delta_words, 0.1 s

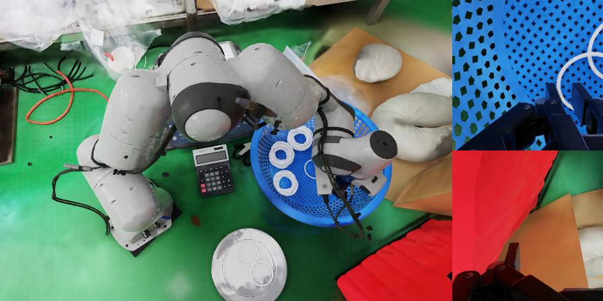R 464 564 -51, 35 88 32, -71 3 70, 89. L 353 903 243, 1 100 0, 3 0 100, 20. Camera 963, 0 93 38, 100 0 0

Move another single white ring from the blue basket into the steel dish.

L right 3 down 9 away 2 tipaway 0 open 1
